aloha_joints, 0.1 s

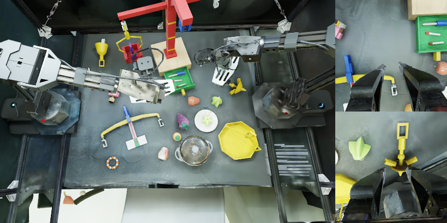R joints -21 -4 36 -4 72 14, 97 -254 99, -2 -26 -97, 84 -52 12, 33. L joints -6 20 -1 24 82 -118, 35 55 129, 42 11 -90, 26 -96 0, 21. Camera -257 -3 828, 29 0 -96, -2 -100 0
[-0.112, 0.347, -0.023, 0.417, 1.431, -2.062, 0.33, -0.375, -0.070, 0.624, -0.070, 1.253, 0.246, 0.52]

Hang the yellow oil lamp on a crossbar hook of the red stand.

[-0.112, 0.347, -0.023, 0.417, 1.431, -2.062, 0.31, -0.460, -0.036, 0.626, -0.030, 1.218, 0.160, 0.53]
